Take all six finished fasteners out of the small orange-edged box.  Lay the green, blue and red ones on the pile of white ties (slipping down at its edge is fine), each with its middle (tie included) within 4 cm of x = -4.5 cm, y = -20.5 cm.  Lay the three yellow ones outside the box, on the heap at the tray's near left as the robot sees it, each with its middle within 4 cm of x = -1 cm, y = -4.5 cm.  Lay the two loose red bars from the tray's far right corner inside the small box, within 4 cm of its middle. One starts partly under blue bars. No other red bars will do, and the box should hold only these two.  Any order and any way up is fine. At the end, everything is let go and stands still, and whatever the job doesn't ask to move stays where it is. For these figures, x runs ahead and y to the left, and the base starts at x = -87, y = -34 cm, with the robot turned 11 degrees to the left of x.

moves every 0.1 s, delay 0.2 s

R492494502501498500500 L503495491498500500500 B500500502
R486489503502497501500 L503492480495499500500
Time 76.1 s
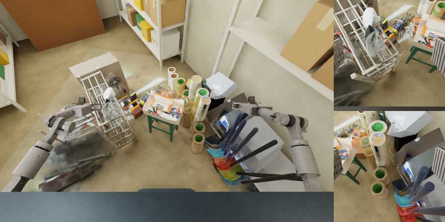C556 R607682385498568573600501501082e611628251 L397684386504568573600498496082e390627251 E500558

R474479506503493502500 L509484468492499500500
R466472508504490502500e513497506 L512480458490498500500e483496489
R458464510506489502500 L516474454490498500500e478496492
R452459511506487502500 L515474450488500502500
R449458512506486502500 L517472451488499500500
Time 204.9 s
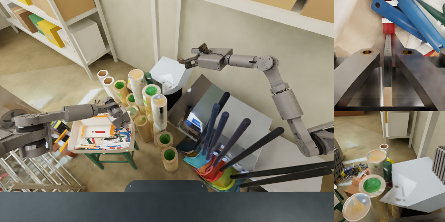C556 R519617402430537561566499575082e613618296 L437728367501599512425509434000e397609307 E500558

L500500500500500500506
L500501500500500500506
L501501500500500500506
L501500500500500500506
L500500500500500500505
L500500500500500500505
L500500500500500500505
L500500500500500500515
L500500501500500500515
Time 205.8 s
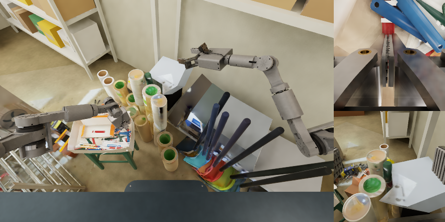C556 R519617402430537561566499575082e613618296 L437728367501599511425509434001e397609307 E500558

L501500500500500500512
L501500500
hold
hold
hold
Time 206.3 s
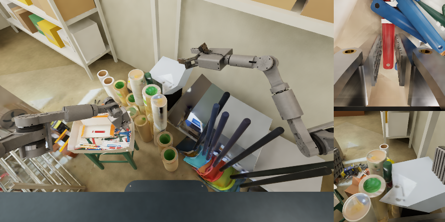C556 R519617402430537561566499575082e613618296 L437728367501599511425509434014e397609307 E500558

L500501500
hold
L500501500
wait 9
L500501500
L500502501
hold
hold
hold
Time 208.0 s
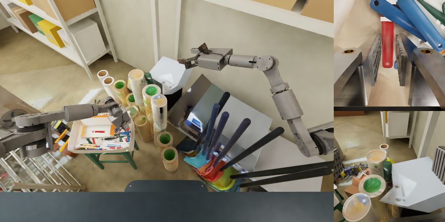C556 R519617402430537561566499575082e613618296 L437728367501599511426508434015e398609307 E500558

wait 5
L501500500499500501500
hold
L501500500499500502500
L500501500498500502500
hold
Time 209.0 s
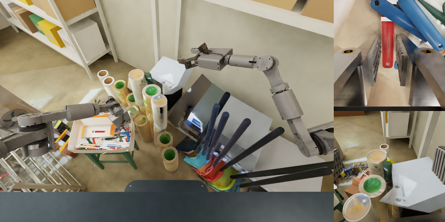C556 R519617402430537561566499575082e613618296 L437729368500599510426507433016e399609308 E500558

hold
hold
hold
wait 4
L500500500500500500484
L500500500500500500484
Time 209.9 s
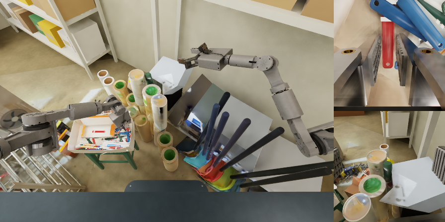C556 R519617402430537561566499575082e613618296 L437729368499600509425505434015e402608308 E500558

L501501500500500500491
L501501500500500500494
hold
hold
hold
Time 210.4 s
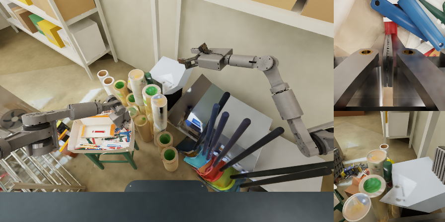C556 R519617402430537561566499575082e613618296 L437729368499600509426505433000e402608308 E500558

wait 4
L500498500
L500495500
L500497500504500496500
L500499500507500493500
L495501497507500493500
L496501497507500492500
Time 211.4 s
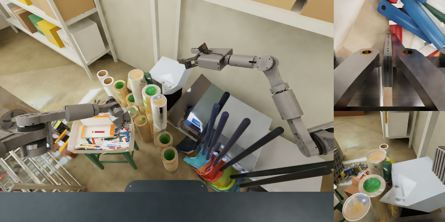C556 R519617402430537561566499575082e613618296 L438728367502599513425510434000e396609307 E500558

L496501497507500492500
L496501497507500493500
L498501497504500496500
L498501498
hold
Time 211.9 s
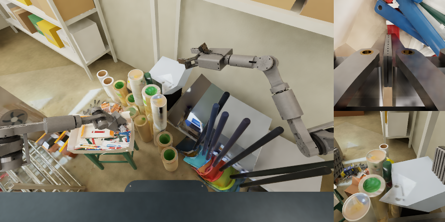C556 R519617402430537561566499575082e613618296 L437728366516596525428528437000e381612299 E500558

hold
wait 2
L500500502
L500501503
L500501504
L500500505
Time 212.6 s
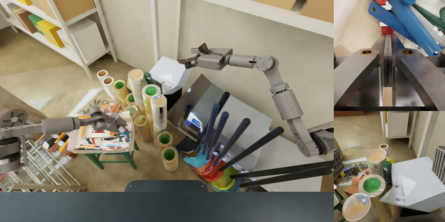C556 R519617402430537561566499575082e613618296 L436728366516595525428529437000e379613298 E500558

L500500505
L500500505
L500500503
hold
hold
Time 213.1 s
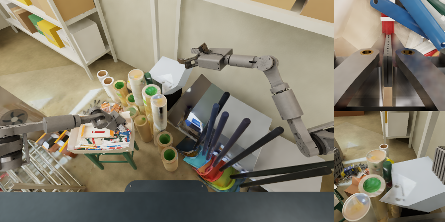C556 R519617402430537561566499575082e613618296 L436728368516595525429529436000e380612299 E500558

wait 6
L501501501
L501501501
L502500501
L502499501
L502498501
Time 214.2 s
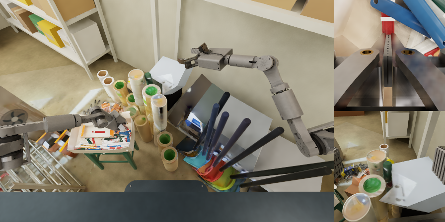C556 R519617402430537561566499575082e613618296 L436728369516595525428529436000e381612299 E500558

L501499501
L501499501
L501500501
L501502501
L501502501
L500500500
L500500500
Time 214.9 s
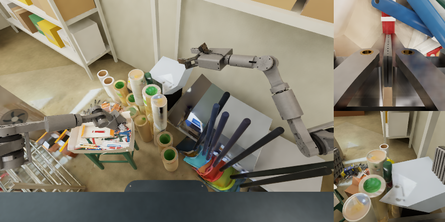C556 R519617402430537561566499575082e613618296 L436728369516595525428529437000e382612300 E500558

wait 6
L500497500
L500493500
L500494499496501503517
L499497497493501507517
L502497499492502508516
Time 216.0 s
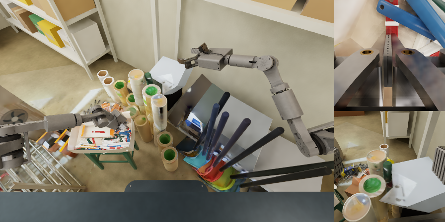C556 R519617402430537561566499575082e613618296 L437727369515596524427527437000e382611301 E500558

L504498498491502508500
L504500501495501504500
L505502503
L502502501
hold
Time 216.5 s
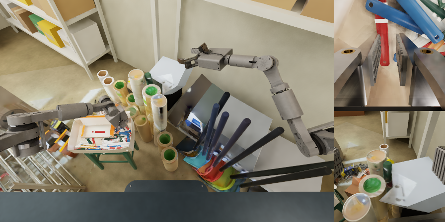C556 R519617402430537561566499575082e613618296 L436726368504599512424511435015e392608308 E500558

hold
hold
L501501501
L502502501
L502502501
L502502501
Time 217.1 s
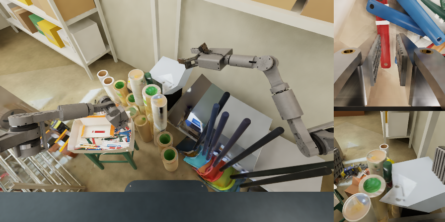C556 R519617402430537561566499575082e613618296 L436727368505599512424511435015e393608308 E500558

L502502501
L502503501
L501503501
L501503501
L501502501
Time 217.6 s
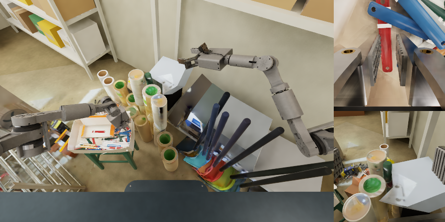C556 R519617402430537561566499575082e613618296 L437728368505599511424511436015e395609307 E500558

hold
hold
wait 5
L501499501501500502500
L500499501503499502500
L501499501504500502500
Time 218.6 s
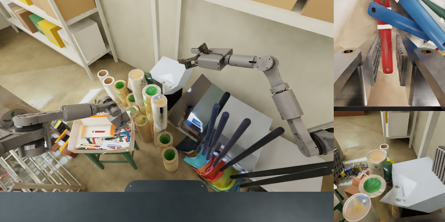C556 R519617402430537561566499575082e613618296 L437729368504599512424511436015e396609307 E500558

L502500499504500502500
L502501500503500502500
L502501500
L501501500
hold
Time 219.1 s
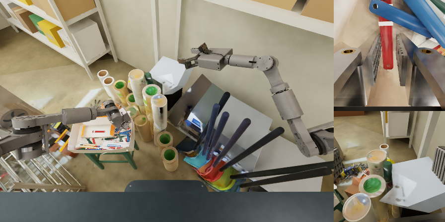C556 R519617402430537561566499575082e613618296 L437728369500598518424512436015e395610306 E500558

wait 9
L501499500
L502499500499500499496
L502500500498500498500
hold
hold
hold
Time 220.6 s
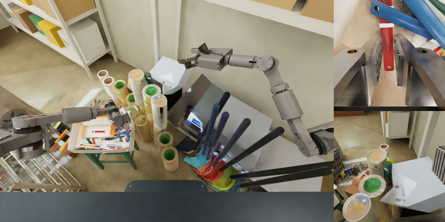C556 R519617402430537561566499575082e613618296 L438728369501599517424512436011e395610306 E500558

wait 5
L500501500
L500502500
L500502500
L501503500
L501502500
hold
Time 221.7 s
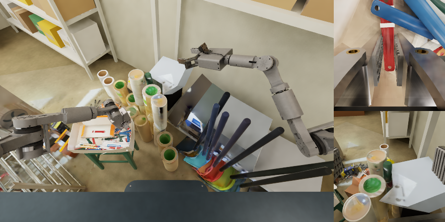C556 R519617402430537561566499575082e613618296 L438728369502599516424512436011e396610306 E500558

hold
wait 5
L500501500498500500500
L499500499497500500500
L499500499497500501500
L499500499497500501500
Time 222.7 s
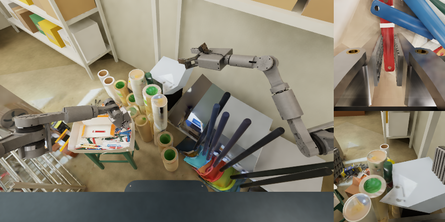C556 R519617402430537561566499575082e613618296 L438728369502599515424511436011e397609307 E500558

hold
hold
hold
hold
hold
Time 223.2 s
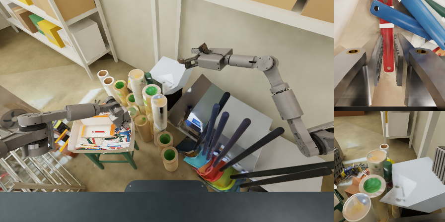C556 R519617402430537561566499575082e613618296 L438729368501599512424508436011e399609308 E500558

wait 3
L500501500
L499501500
L499501499
hold
L500501500499500501500
L500501499
hold
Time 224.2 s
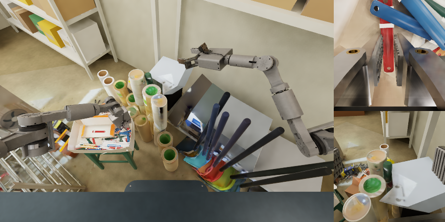C556 R519617402430537561566499575082e613618296 L438729368501599511424508436011e399609308 E500558

hold
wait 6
L500501500
L499501499499500501500
hold
L499500500
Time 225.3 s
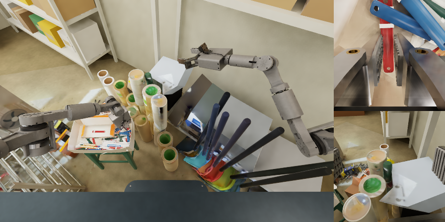C556 R519617402430537561566499575082e613618296 L438729368500599511424507435011e400608308 E500558

L499501499498500501500
L499501499
hold
hold
hold
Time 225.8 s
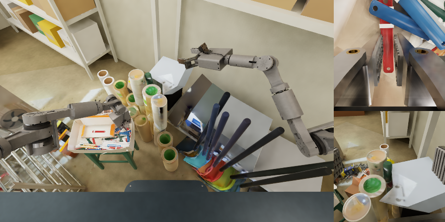C556 R519617402430537561566499575082e613618296 L437729368499600508424505436011e403608309 E500558

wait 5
L500500499499499501495
L500500499500499501495
hold
hold
hold
hold
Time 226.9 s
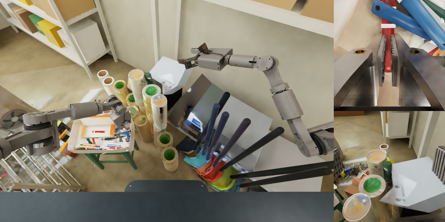C556 R519617402430537561566499575082e613618296 L438729368499600509424505435005e402608308 E500558

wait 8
L500498500502501500500
L500496500505501499500
L498496499508496500500
L496496498510491501500
L497497498508487501500
L497499497506483501500
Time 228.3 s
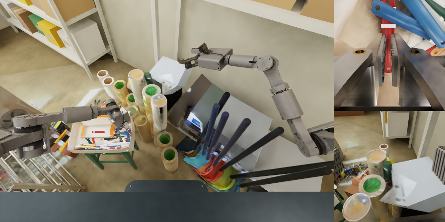C556 R519617402430537561566499575082e613618296 L437727368498598518428511432005e396610306 E500558

L497498499504482502500
L497498500503482502500
L500498501503481501500
L500498500502481501500
L500497500501481501500
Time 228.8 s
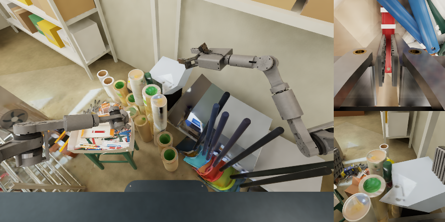C556 R519617402430537561566499575082e613618296 L434726367487596525453516413005e396613302 E500558

L501496501501481500500
L501495501501482499500
L500495501500484498500
L500492500500489496500
L500490499500494494500
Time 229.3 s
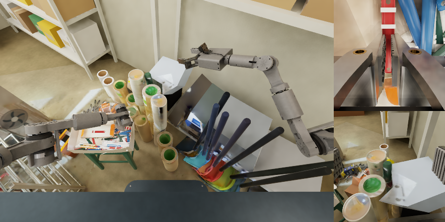C556 R519617402430537561566499575082e613618296 L433724368479595521486518403005e403613303 E500558

L499494499500498496500e482497504
L497499500e492497504
hold
hold
hold
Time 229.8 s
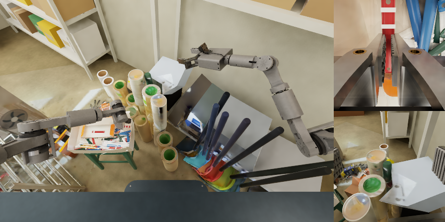C556 R519617402430537561566499575082e613618296 L432721368483597520495519402005e397612304 E500558

hold
L499490494500501495500
L498481488500503490500
L491481485501502490500
L481485485500501492500
L474493485499500495500
L465499487499498497500
